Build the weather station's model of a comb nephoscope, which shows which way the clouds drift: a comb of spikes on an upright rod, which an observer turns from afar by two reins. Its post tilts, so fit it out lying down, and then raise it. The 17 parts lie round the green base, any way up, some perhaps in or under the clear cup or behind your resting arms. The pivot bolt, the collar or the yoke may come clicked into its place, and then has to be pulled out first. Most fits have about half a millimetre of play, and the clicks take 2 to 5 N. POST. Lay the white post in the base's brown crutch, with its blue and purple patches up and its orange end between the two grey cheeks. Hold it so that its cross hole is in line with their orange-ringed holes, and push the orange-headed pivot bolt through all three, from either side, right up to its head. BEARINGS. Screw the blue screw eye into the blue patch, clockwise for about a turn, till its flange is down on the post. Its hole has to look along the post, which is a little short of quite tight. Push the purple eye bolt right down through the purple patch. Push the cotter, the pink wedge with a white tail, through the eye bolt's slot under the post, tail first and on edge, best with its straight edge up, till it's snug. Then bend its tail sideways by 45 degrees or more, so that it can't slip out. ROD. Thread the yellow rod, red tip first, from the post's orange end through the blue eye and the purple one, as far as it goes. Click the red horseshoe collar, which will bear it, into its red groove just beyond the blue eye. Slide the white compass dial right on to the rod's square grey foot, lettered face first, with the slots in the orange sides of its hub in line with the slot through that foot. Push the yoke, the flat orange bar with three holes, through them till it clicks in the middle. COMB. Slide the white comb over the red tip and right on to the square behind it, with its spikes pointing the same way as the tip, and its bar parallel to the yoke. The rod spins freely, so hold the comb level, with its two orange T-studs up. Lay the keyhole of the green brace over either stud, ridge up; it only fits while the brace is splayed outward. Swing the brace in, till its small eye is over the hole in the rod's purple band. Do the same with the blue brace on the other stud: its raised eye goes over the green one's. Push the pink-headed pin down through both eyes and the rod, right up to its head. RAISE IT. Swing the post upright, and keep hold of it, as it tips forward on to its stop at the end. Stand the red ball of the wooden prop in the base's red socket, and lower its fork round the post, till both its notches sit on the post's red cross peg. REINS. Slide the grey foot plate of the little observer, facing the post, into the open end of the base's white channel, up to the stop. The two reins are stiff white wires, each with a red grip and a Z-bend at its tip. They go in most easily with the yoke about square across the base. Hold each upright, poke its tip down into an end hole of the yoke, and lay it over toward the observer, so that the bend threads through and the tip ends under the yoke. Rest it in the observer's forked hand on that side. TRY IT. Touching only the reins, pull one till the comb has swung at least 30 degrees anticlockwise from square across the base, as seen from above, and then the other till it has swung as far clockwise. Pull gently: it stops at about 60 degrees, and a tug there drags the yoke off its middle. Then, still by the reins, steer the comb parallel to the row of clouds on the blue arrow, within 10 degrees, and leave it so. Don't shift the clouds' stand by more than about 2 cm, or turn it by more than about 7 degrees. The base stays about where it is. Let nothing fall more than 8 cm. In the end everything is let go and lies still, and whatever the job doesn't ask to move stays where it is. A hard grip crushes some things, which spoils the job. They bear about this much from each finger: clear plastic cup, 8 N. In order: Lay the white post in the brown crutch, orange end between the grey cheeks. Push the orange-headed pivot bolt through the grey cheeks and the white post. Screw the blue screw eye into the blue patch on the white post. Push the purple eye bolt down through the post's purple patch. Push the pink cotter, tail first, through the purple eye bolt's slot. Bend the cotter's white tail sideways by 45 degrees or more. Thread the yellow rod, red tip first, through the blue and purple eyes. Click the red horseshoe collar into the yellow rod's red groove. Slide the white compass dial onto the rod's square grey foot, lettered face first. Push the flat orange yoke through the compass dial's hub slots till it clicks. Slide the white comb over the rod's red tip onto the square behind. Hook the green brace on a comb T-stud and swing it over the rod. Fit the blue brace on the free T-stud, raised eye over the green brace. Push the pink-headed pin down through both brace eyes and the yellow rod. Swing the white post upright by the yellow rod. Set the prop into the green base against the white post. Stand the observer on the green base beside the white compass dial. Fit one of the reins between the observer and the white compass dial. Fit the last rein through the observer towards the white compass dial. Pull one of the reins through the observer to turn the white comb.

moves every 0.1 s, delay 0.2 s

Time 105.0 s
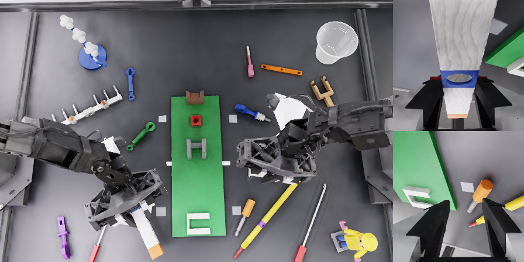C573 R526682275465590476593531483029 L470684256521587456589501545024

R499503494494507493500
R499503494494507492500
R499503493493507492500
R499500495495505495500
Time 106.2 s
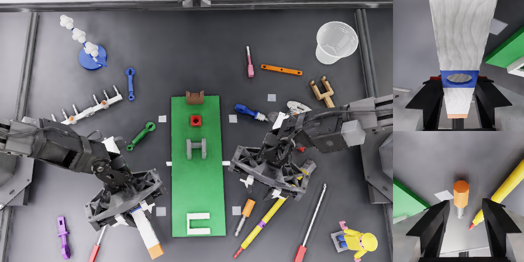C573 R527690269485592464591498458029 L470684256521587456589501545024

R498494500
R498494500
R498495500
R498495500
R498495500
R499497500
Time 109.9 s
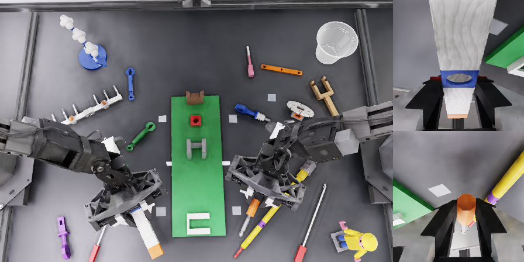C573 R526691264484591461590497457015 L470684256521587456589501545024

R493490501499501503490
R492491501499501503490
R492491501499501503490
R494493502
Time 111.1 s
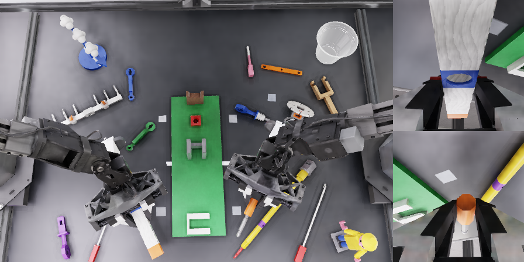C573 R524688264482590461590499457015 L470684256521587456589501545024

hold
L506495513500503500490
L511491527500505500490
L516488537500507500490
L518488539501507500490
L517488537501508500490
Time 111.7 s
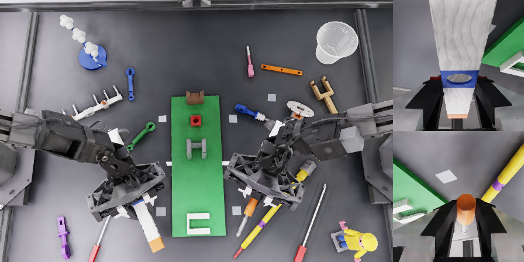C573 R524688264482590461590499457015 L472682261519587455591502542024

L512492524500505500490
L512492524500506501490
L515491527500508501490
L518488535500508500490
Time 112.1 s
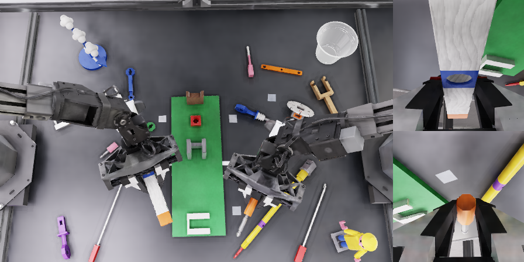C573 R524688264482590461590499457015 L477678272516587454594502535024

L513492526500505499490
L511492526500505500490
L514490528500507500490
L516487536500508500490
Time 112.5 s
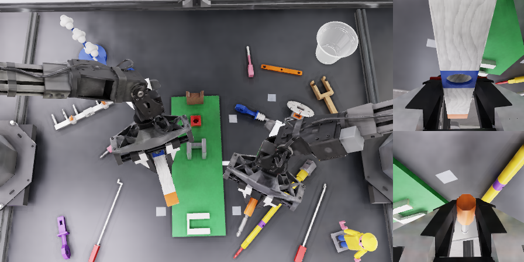C573 R524688264482590461590499457015 L481675282512587452596502528024

L512491527501505500490
L511493528501505500490
L514492530500507499490
L516491538500508499490
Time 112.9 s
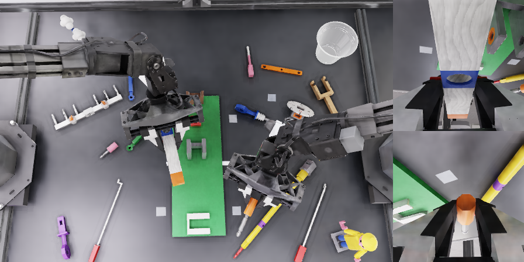C573 R524688264482590461590499457015 L485672292508587451598503521024

L511494529501504499490
L510499528501505500490
L513503531500507500490
L515504537500508500490
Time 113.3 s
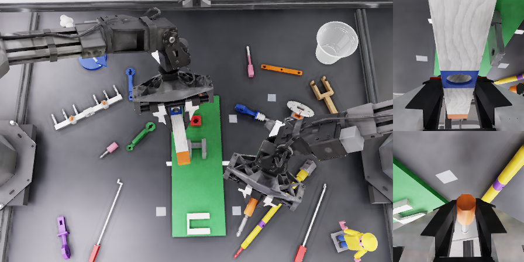C573 R524688264482590461590499457015 L489670302504587451599503514024

L510503529501505500490
L509507523501504499490
L509510519501505499490
L509511518500505499490
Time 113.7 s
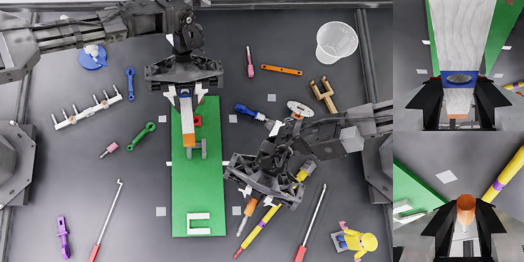C573 R524688264482590461590499457015 L493673312500587450600504507024

L508509518500503499490
L506505515500502499490
L504505509
L503505504
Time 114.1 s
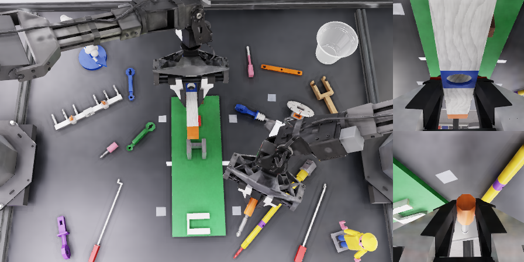C573 R524688264482590461590499457015 L495677317498586450600504502024

L503505501
L503505499
L502506499
L501507497
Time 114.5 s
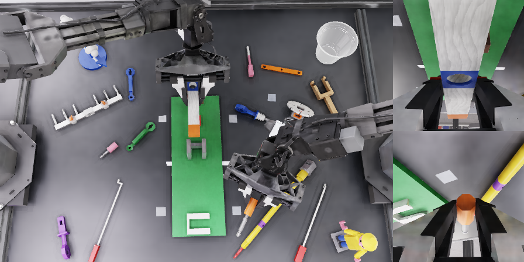C573 R524688264482590461590499457015 L496680318498586450600504502024

L500506497
L500503497
L499502497
L499501498
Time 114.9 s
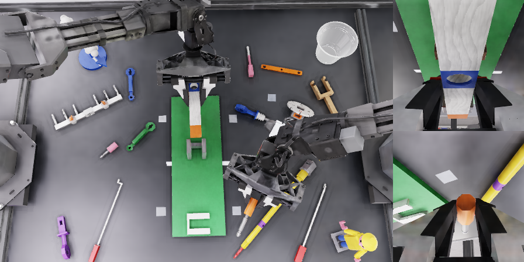C573 R524688264482590461590499457015 L496682318499587450600502502024

L499501498
L499501498
L499501498
hold
L499500498
L499500498
L499500498
L499500498
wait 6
L501500501501500500490
L501500502502501499490
L501500502
L501499502
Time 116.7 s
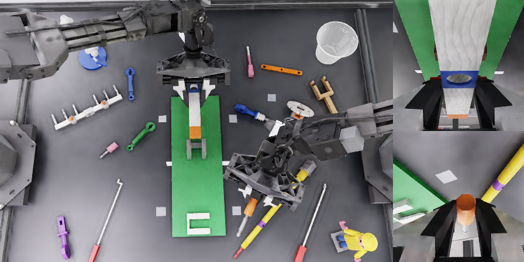C573 R524688264482590461590499457015 L496682318498587450600502501024

L501499503
L501499503
L501499503
L502499502
L501499503
L502498502
L501499502
L501499502
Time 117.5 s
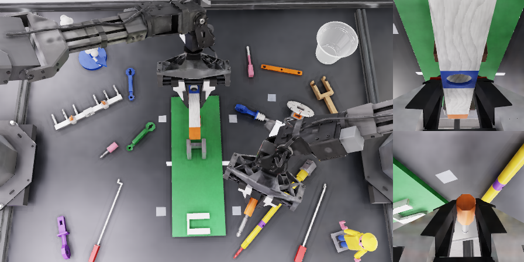C573 R524688264482590461590499457015 L496682318498587451600503500024

L501498502
L501498501
hold
L501498501
L501498503499499499490
L501498502
L501498503
L501498502
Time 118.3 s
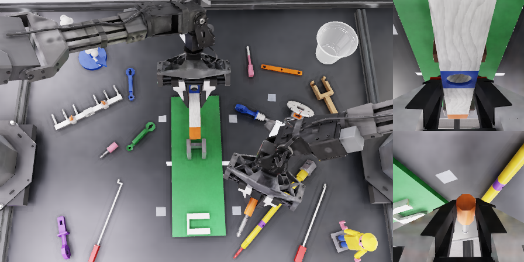C573 R524688264482590461590499457015 L496682318498587451600502500024

L501499502
L501499502
L501499502
hold
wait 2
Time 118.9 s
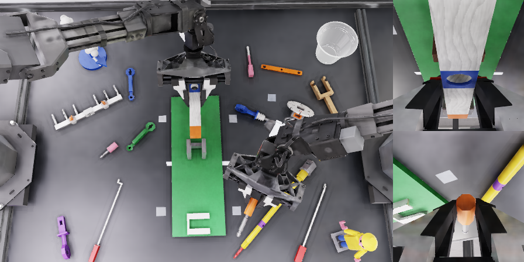C573 R524688264482590461590499457015 L497682318499587451600502501024

hold
L499500501
L499500501501499501490
hold
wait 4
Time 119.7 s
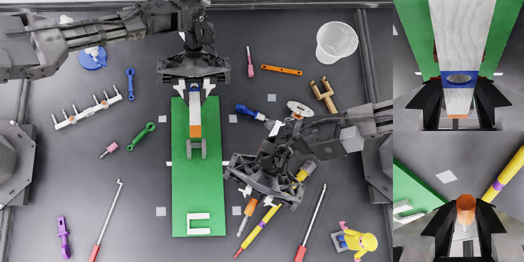C573 R524688264482590461590499457015 L497682319499587451600502501024

hold
hold
hold
hold
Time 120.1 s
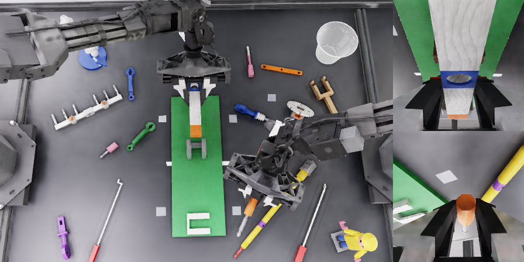C573 R524688264482590461590499457015 L497682319499587451600502502024

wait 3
L500499498
L500499496
L500499496
L500500494
L501499493
L501499492
L501498492
L500497492
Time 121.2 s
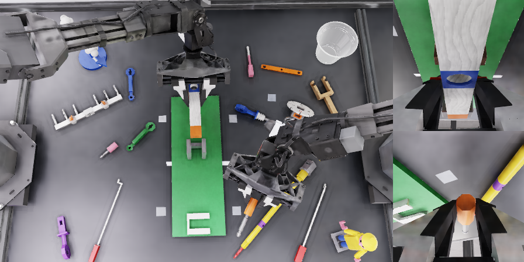C573 R524688264482590461590499457015 L497683318499588452600502502024

L500498494
L501498495
L501498495
L501498495
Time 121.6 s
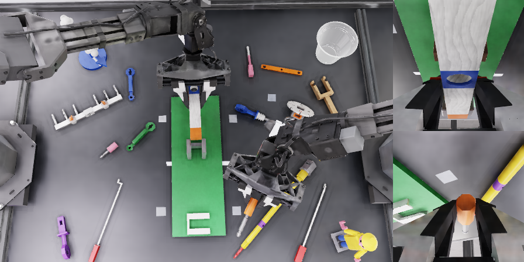C573 R524688264482590461590499457015 L496682317499588452600502502024

L501498495
L500499496
L500499498
hold
hold
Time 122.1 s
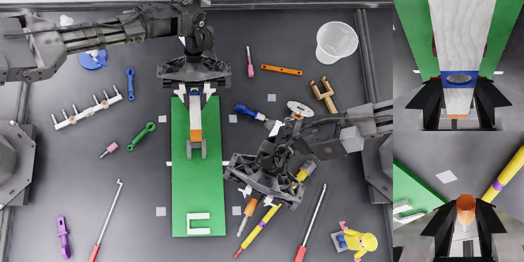C573 R524688264482590461590499457015 L497682316499587452600502502024

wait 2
L500500496
L500501493
L501500488
L501501485
L501503483
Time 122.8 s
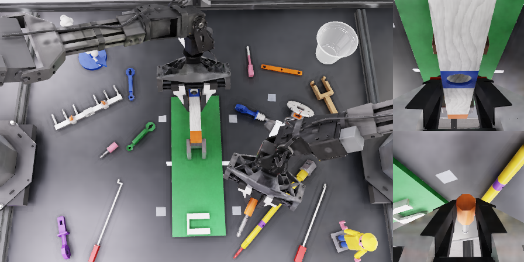C573 R524688264482590461590499457015 L497682315499587451600502502024

L501505483
L501506484
L501505485
L501504489
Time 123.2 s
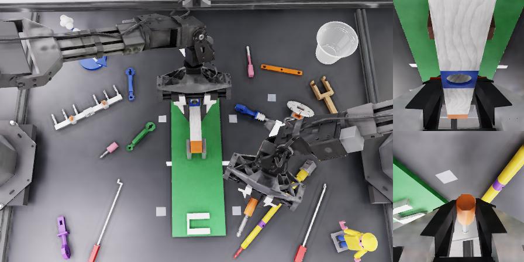C573 R524688264482590461590499457015 L497683309499587452600502502024

L500503491
L500504492
L500504493
L500505491
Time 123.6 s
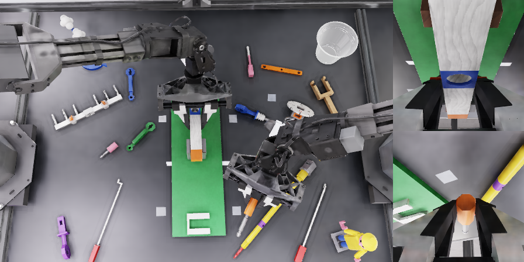C573 R524688264482590461590499457015 L497684306499588452600502502024

L500505491
L500505492
L500504493
L500504493
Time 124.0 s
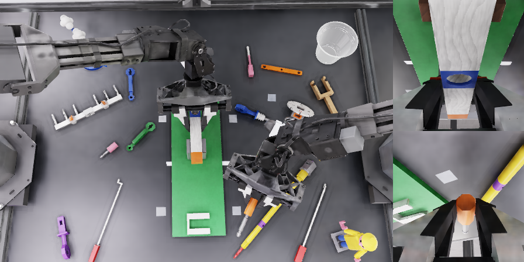C573 R524688264482590461590499457015 L497684305500588452600501502024

L500504493
L500504493
L500504494
L500504495
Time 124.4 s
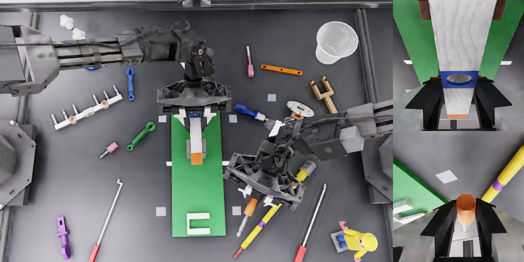C573 R524688264482590461590499457015 L497685304500588452600501502024

L500504497
L500504501
L500503503
L499503504
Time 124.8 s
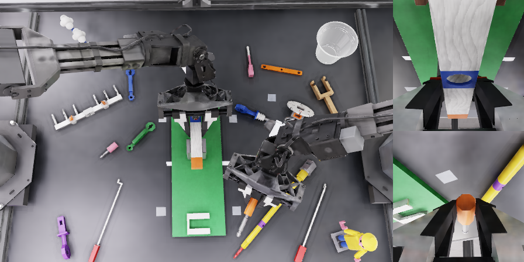C573 R524688264482590461590499457015 L497685302499588452600502501024

L500503503
L500501503
L499501503
L500500503
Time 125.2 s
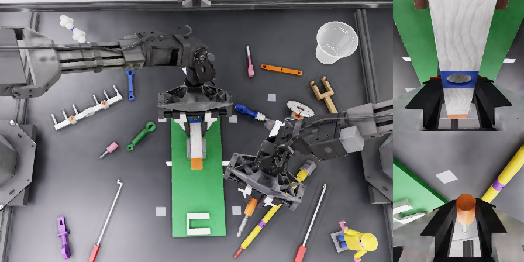C573 R524688264482590461590499457015 L497685302499587452600502501024

L500500503
L500500503
L500499503
hold
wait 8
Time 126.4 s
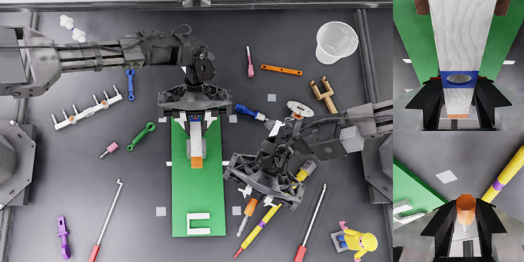C573 R524688264482590461590499457015 L497685302499588452600502501024

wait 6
R488497497500504507490
R477494493499508513490
R471490493499511517490
R471489492500512518490
R472487497501514518490
R474487500503514517490
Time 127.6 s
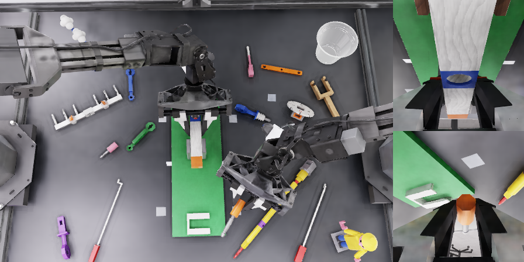C573 R516686263464586463584512447015 L497685302499588452600502501024

R478487506504516515490
R481487509505516514490
R485488513506517513490
R488488517507518512490
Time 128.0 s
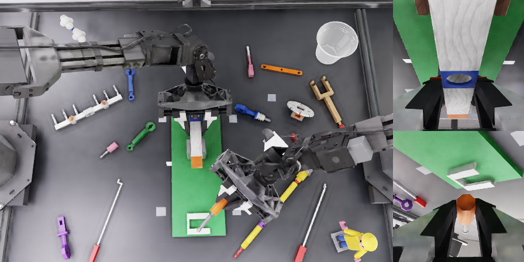C573 R506681265442578475569530434015 L497685302499588452600502501024

R494490520508519510490
R499491523509520507490
R505493526508522504490
R509495527509522503490
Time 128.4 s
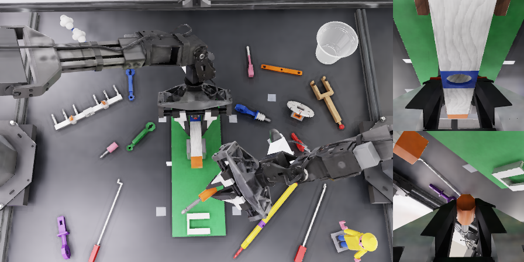C573 R502678272428569496548545425015 L497685302499588452600502501024

R515497528510521501490
R519497527511519500490
R525499527512519497490
R528500526512519496490
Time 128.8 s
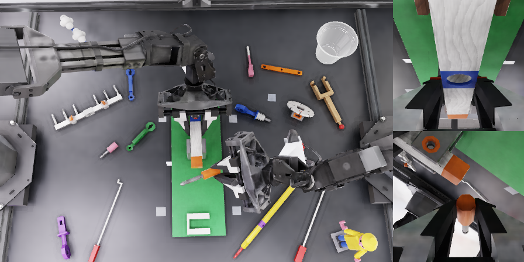C573 R505676282428565523524555420015 L497685302499588452600502501024

R532502525512518494490
R533502523511516493490
R525502515508511494490
R518509509506507496490
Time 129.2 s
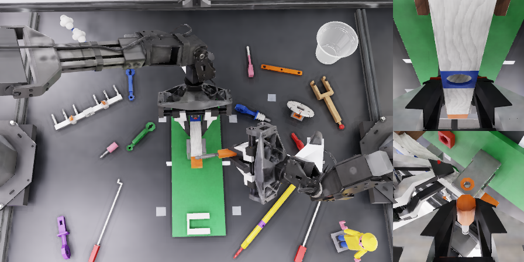C573 R514676292440564548508565424015 L497685302499588452600502501024

R514515505505504496490
R512520504504503496490
R510518504504502496490
R509515503504501496490
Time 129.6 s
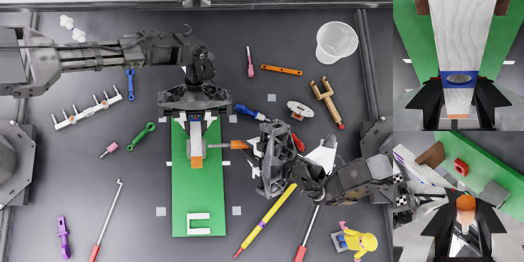C573 R520678296448563558502569427015 L497685302499588452600502501024

R504512502504500497490
R500511501503499498490
R497510500502499498490
R495509500
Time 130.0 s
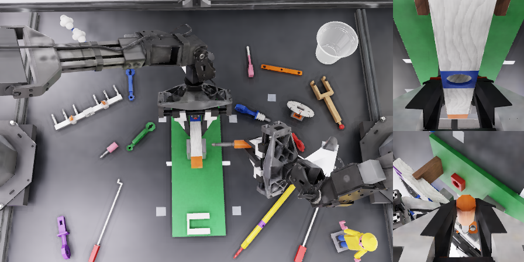C573 R521682297451563560502570429015 L497685302499588452600502501024

R493508500
R494506500
R496504501
R498502502
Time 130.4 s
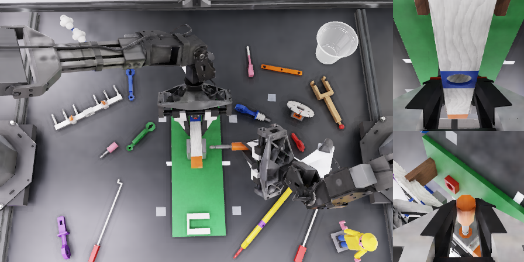C573 R520684296451563560503570429015 L497685302499588452600502501024

R499502501
R499501502
R499502502
R499501502
hold
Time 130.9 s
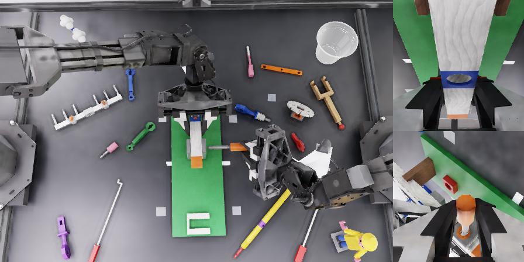C573 R520685297451563560503571429015 L497685302499588452600502501024

hold
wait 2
R500500501501500501490
hold
hold
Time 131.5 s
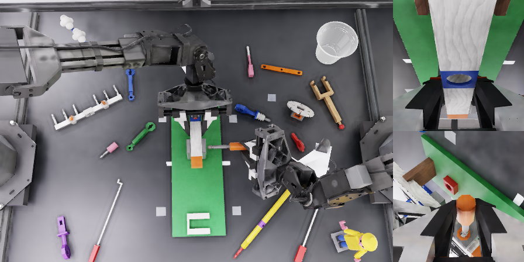C573 R519685297451562561504571430015 L497685302499588452600502501024

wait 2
R497500500
R493500500 L501500501499500499490
R490500500
R489499499
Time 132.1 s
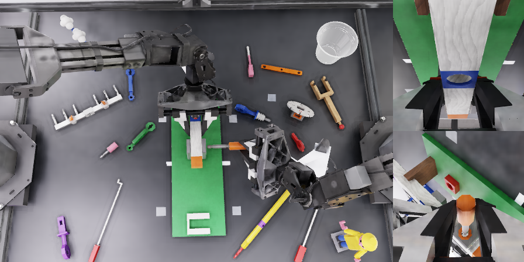C573 R519685297451562561503572430015 L497685302499588452600502501024

R493499500 L500501502
R495500500 L500501503
R496500500 L500501502
R496500499 L500500501
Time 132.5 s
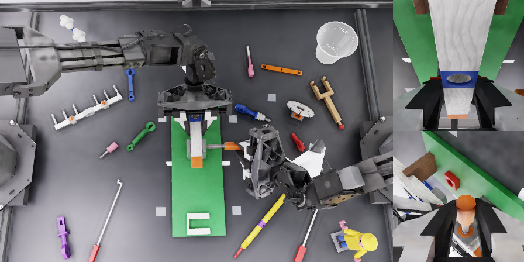C573 R516685297451561561502572430015 L497685302499587451600502501024

R497500499
R497500499 L500500498
R497500500 L500500497
R497500500 L500500498
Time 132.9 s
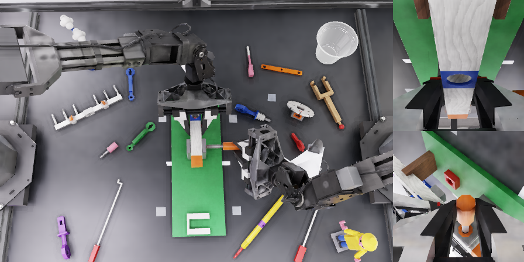C573 R516685297451561561502572430015 L497685303499587451600502502024

R497500500 L500501498501500500490
R497500500 L500500500
R498500500 L500500501
R498500500 L500499500
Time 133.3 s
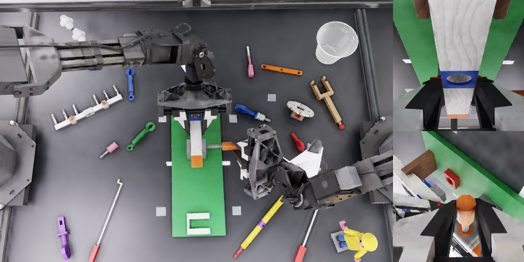C573 R515685297451561561503572430015 L497685303499587451600502501024

R498500500 L500499500499500500490
R497500499
R497500499 L500500499
R498500499
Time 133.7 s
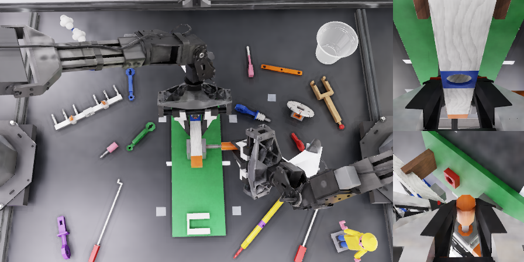C573 R515685297451562561503572430015 L497686303499587451600502501024

hold
hold
hold
hold
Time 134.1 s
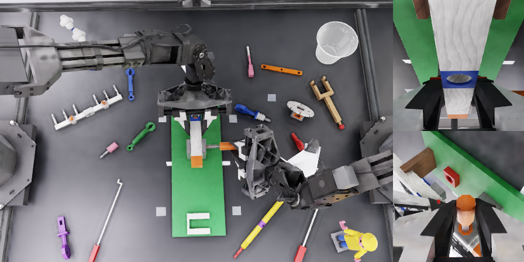C573 R514685297451562561503572430015 L497686303499587451600502501024

R496500500
R492500500
R490500499
R490500499
R489500499
R489500499
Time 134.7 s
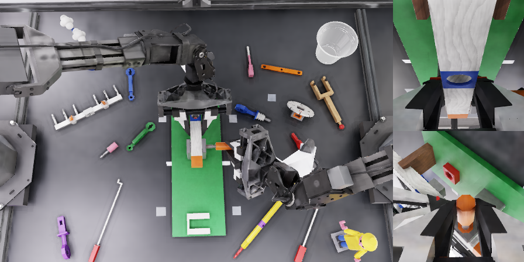C573 R511685297451562561503572430015 L497686303500587451600501501024

R489500499
R490500499
R492499498
R494498497499499501490
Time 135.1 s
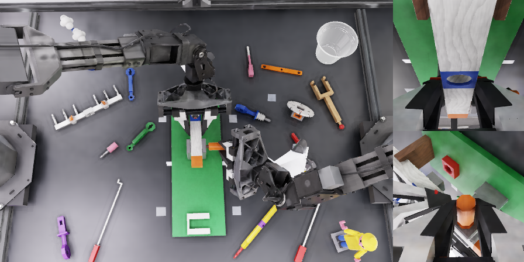C573 R507685297451562561503572430015 L497686303500587450600501501024

R495497496
R494496496
R494496496
R494496497
